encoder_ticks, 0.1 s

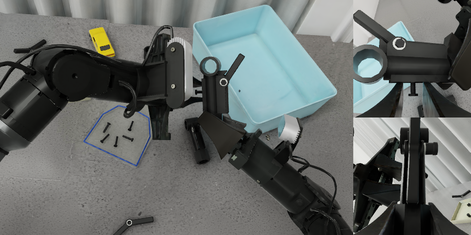R joints 4 64 -29 -53 -62 93, 268 -115 252, 61 77 20, 64 -32 -70, 30. L joints -40 97 -106 -37 54 74, 305 -82 277, 27 -81 -52, -90 -1 -44, 17. Camera 0 -3 714, 50 -10 -86, -2 -99 11
2088,2778,1718,1447,1347,3102,30,1590,3153,840,1629,2666,2885,17

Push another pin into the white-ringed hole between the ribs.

2076,2781,1717,1439,1337,3106,0,1609,3134,879,1608,2661,2913,17
